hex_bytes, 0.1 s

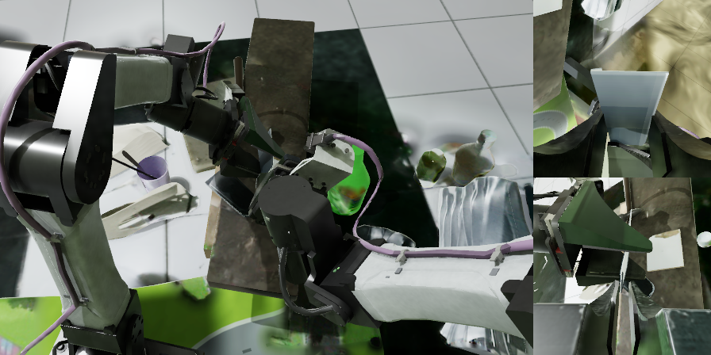R 1 569 394, -14 25 96, 87 50 0, 10. L 9 582 433, 85 52 -5, 51 -81 29, 37. Camera 701, 0 82 57, 100 0 0

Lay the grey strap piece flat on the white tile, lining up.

800809801800800800FFF800800800800800800B13
